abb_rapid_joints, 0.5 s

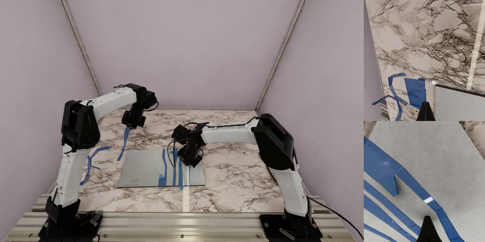R joints 57 124 92 -47 0 97, 253 -25 23, 11 16 -98, -65 -74 -19, 0. L joints -30 128 120 -88 -26 -30, 393 266 131, 14 42 -89, 2 -90 -43, 1. Camera -160 7 647, 77 -1 -64, 0 -100 2
T_ROB_R: MoveAbsJ [56.7,124.3,92.4,-47.2,-0.1,97.2], vmax, fine, tool0;
T_ROB_R: g_MoveTo 0.0;
T_ROB_L: MoveAbsJ [-29.9,128.0,120.0,-88.1,-25.9,-29.6], vmax, fine, tool0;
T_ROB_L: g_MoveTo 1.2;

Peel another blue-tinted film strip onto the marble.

T_ROB_R: MoveAbsJ [56.6,126.9,90.7,-46.8,-0.2,96.8], vmax, fine, tool0;
T_ROB_L: MoveAbsJ [-23.3,133.8,125.9,-88.1,-38.2,-18.6], vmax, fine, tool0;
T_ROB_L: g_MoveTo 0.0;
